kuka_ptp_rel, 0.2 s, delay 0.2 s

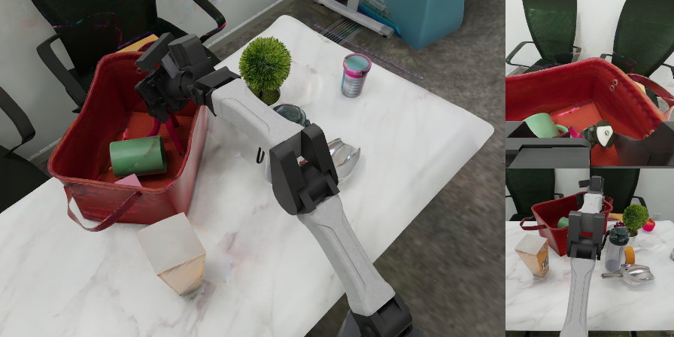R joints -28 147 138 -24 -17 -15, 611 -282 126, 85 -13 -51, -11 -99 6, 74. Camera 110 318 912, 24 -53 -81, -91 -42 0

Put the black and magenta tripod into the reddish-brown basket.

PTP_REL {A1 -0.57, A2 -4.83, A3 -4.53, A4 0.14, A5 -0.59, A6 -0.17}
GRIP(73.7)
